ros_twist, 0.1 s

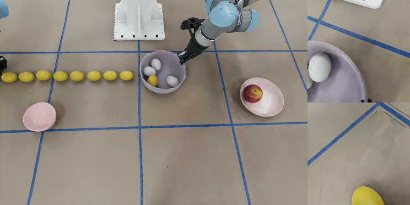R 353 -649 29, 0 -38 -92, -75 61 -25, 59. L 313 193 69, -11 -26 -96, -40 89 -19, 6. Camera 851 -3 802, -42 6 -91, 5 100 5

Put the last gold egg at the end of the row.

right_twist: {linear: {x: 0.008, y: 0.156, z: 0.151}, angular: {x: 0.02, y: 0.11, z: 0.24}}
right_gripper: {position: 0.060}
left_twist: {linear: {x: 0.000, y: 0.000, z: 0.000}, angular: {x: 0.00, y: 0.00, z: 0.00}}
left_gripper: {position: 0.000}
